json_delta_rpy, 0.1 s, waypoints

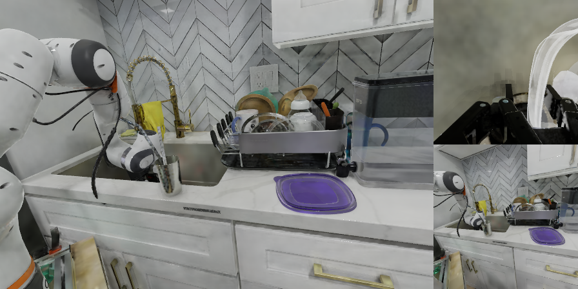R 424 429 26, 1 24 -97, 6 97 24, 41. Camera 184 -480 557, 53 78 -33, 80 -59 -11

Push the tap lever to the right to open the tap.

{"arm": {"position": {"x": 0.2, "y": 1.0, "z": 5.9}, "rotation": {"roll": 0.0, "pitch": 0.0, "yaw": 0.7}, "grip": 0.45}}
